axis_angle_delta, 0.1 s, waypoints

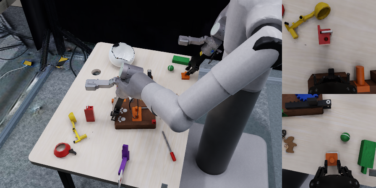R 192 -231 46, 47 9 -88, 20 -98 1, 27. L 476 110 26, 33 8 -94, 24 -97 0, 0. Camera 167 853 984, 17 -67 -72, -97 -24 0

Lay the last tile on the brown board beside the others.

right position: 0.6 0.2 -1.0; rotation: 0.36 -0.93 0.08 0.2; gripper: 2.7
left position: 0.0 0.0 0.0; rotation: -0.25 -0.12 -0.96 0.2; gripper: 0.0
